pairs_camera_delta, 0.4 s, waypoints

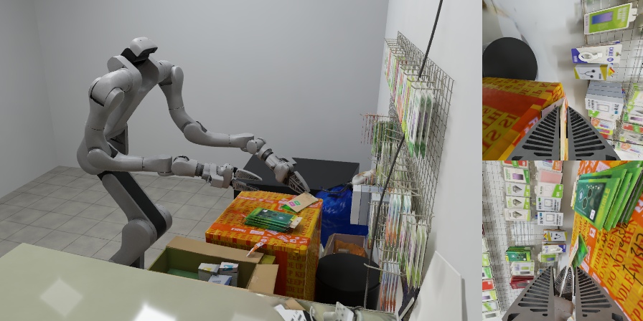R 69 100 1911, 97 23 7, -25 91 34, 38. L 293 139 2020, 64 63 -44, 33 -74 -58, 12. Camera 855, 0 -94 -34

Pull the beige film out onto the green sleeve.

R: position x=+0 y=+0 z=-1 rotation rx=+0.0 ry=+0.0 rz=-0.6 grip=+1 | L: position x=-20 y=-8 z=+18 rotation rx=+0.0 ry=+0.2 rz=-0.1 grip=+2
